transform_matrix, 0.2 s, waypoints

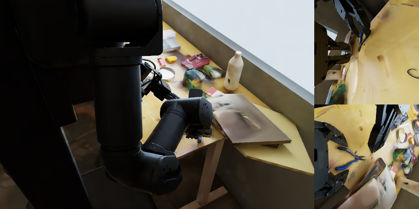R 306 -84 -4, 29 41 -86, 82 -58 0, 91. L 339 6 53, 63 -44 -65, 34 90 -28, 5. Camera -119 -624 783, 33 66 -68, 89 -45 0
right matrix: 0.499 0.817 0.288 0.306 0.705 -0.576 0.413 -0.084 0.504 -0.003 -0.864 -0.004; gripper: 0.091
left matrix: -0.703 0.337 0.627 0.339 0.042 0.899 -0.436 0.006 -0.710 -0.280 -0.646 0.053; gripper: 0.005

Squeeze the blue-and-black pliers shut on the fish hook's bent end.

right matrix: 0.498 0.818 0.287 0.307 0.706 -0.575 0.413 -0.084 0.503 -0.004 -0.864 -0.004; gripper: 0.090
left matrix: -0.634 0.406 0.659 0.348 0.078 0.880 -0.468 -0.006 -0.770 -0.245 -0.590 0.045; gripper: 0.000
